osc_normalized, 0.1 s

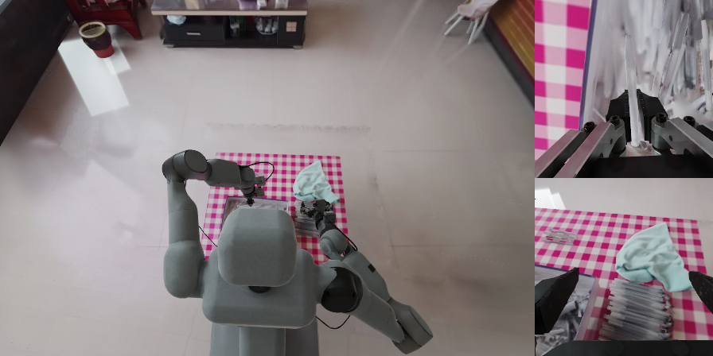R 420 -205 270, 80 13 -58, 15 -99 -2, 100. L 474 99 83, 0 0 -100, -97 -24 0, 8. Camera -134 -32 1446, 49 3 -87, 5 -100 -1

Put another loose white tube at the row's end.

[0.000, 0.000, 0.000, 0.000, 0.000, 0.000, -1.00, -0.013, 0.003, -0.015, -0.001, 0.007, 0.005, 1.00]
